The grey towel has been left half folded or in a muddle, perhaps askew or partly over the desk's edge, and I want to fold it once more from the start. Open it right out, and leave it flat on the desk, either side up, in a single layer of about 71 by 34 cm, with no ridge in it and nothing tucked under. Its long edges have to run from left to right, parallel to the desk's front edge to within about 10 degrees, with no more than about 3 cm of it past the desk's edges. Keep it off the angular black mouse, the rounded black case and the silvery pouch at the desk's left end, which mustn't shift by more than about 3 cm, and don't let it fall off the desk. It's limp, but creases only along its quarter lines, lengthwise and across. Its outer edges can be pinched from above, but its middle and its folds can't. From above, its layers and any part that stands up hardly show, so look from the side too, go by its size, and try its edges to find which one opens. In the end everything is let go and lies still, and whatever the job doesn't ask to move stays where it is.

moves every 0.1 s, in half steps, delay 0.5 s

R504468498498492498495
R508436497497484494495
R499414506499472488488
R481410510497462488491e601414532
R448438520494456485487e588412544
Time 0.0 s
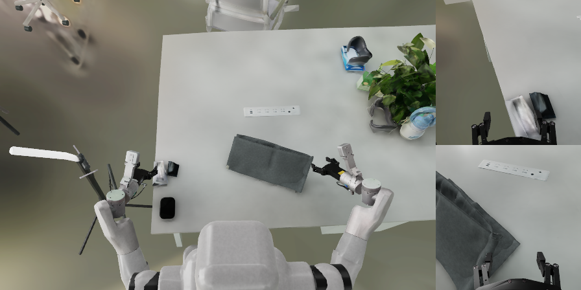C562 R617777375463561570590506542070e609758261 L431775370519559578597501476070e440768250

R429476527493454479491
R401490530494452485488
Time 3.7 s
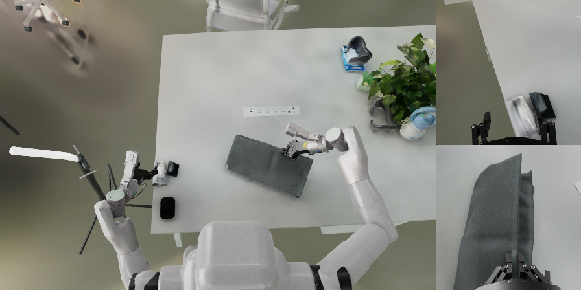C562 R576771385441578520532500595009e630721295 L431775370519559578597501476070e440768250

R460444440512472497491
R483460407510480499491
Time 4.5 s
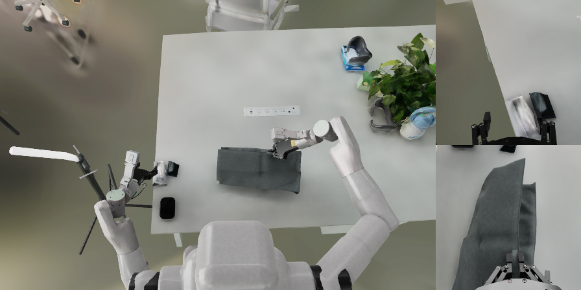C562 R560760375437578504496492600009e630714299 L431775370519559578597501476070e440768250

R512578402504500498491
R511590410502500498491
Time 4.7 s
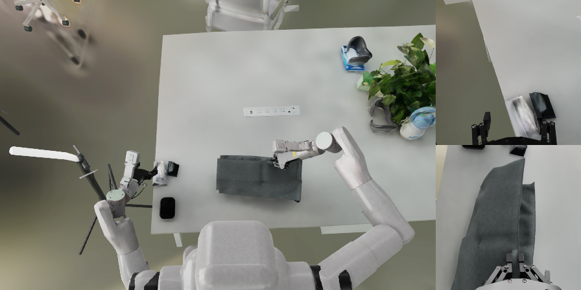C562 R560760365437577507496488599009e636711290 L431775370519559578597501476070e440768250

R508596420502500498491
R506594435500500500491
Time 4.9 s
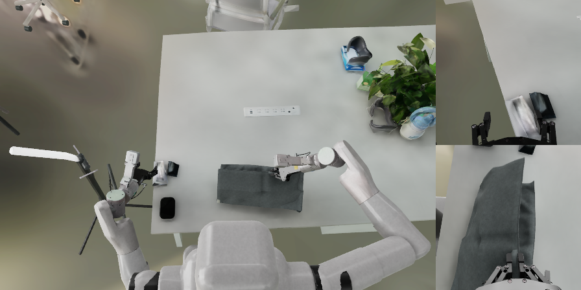C562 R560762357437577509496485599009e641708282 L431775370519559578597501476070e440768250

R506588449500498500491
R506580463500500498492
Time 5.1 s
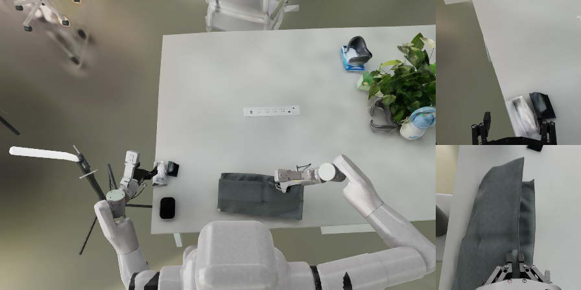C562 R561769346437577513496480598009e644703272 L431775370519559578597501476070e440768250

R503574471500500498492
R500556480
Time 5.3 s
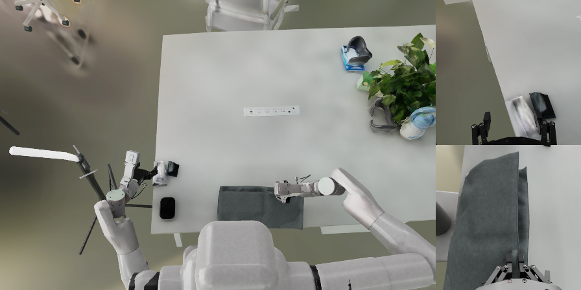C562 R561775340437577515496478597009e645700268 L431775370519559578597501476070e440768250

R500544484
R501528490498500500517
